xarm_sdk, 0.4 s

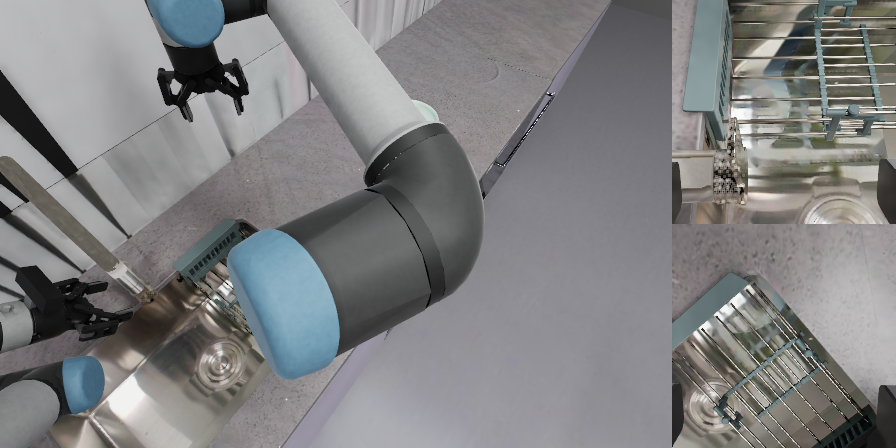R 337 -307 622, 0 -2 -100, -65 -76 1, 85. L 325 42 396, 0 -71 -71, -100 1 0, 85. Camera -196 -4 1077, 35 -44 -83, -79 -62 0
right.set_servo_cartesian([337.2, -307.1, 621.9, 179.1, -1.1, -40.9])
right.set_gripper_position(849)
left.set_servo_cartesian([325.1, 42.3, 395.7, 180.0, -44.9, -90.3])
left.set_gripper_position(850)

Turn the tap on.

right.set_servo_cartesian([337.1, -307.1, 621.7, 179.1, -1.0, -40.9])
left.set_servo_cartesian([323.6, 24.3, 376.6, 180.0, -45.0, -90.3])
